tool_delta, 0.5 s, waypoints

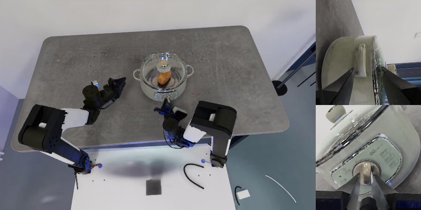R 37 778 428, -10 13 99, 76 65 -1, 14. L -171 728 508, 61 16 78, 21 -98 4, 36. Camera 867, -1 89 46, 100 1 0

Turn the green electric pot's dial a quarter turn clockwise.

R501503502500501577494
